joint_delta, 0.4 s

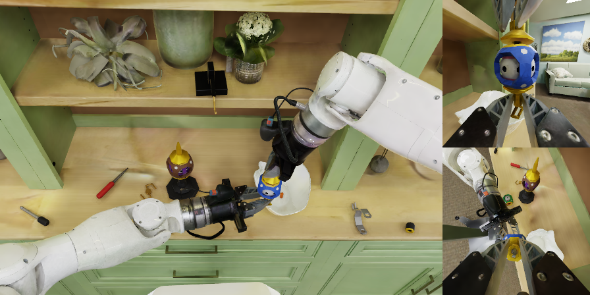R joints 44 -46 -43 -88 66 38 62, 468 -140 271, 10 35 -93, 96 -27 0, 20. L joints 30 -54 5 -83 -67 -23 -24, 465 -144 162, 24 -97 -2, -97 -24 1, 14. Camera 2 2 909, 65 -4 -76, -3 -100 2

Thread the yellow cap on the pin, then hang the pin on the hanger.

R494498498501502502497521 L500500500500500500500486
